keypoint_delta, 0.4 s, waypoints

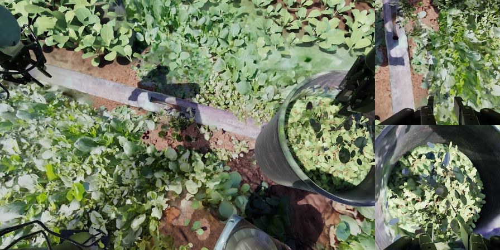R 365 444 226, -6 98 -20, -26 -21 -94, 44. L -471 539 375, 16 99 -7, -45 0 -89, 34. Camera 1135, -2 93 37, 100 2 0

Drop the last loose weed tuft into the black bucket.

R363470535500500495502502503 L500500500502500504498500496
